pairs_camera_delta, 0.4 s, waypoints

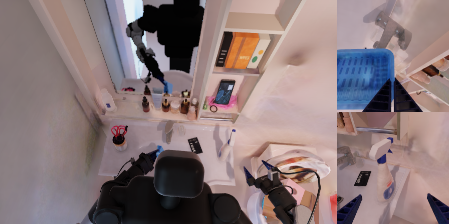R 431 266 1023, -31 -62 72, 95 -26 19, 103. L -64 225 1172, 58 -57 59, -36 -82 -45, 6. Camera 1238, 1 -53 -85

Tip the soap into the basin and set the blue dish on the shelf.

L: position x=-16 y=-46 z=-52 rotation rx=+32.0 ry=-25.1 rz=+12.3 grip=-6
